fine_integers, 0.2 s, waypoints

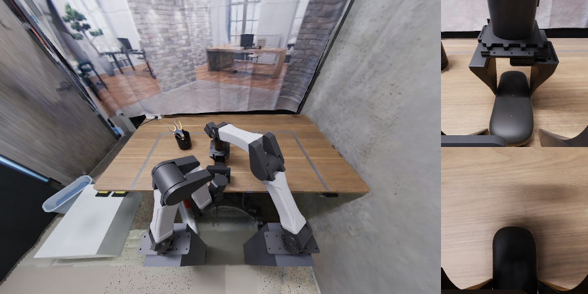R 396 33 37, 30 -2 -95, -7 -100 0, 60. L 326 35 10, 98 -6 -21, -6 -100 1, 73. Camera -61 22 634, 69 1 -73, 0 -100 -1
39608,3279,3651,30901,-1115,4782,6032,32586,3463,1045,24059,-617,19436,7338

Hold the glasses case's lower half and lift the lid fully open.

39612,3279,3660,30895,-1110,4762,1934,32601,3511,984,24088,-693,19452,7316
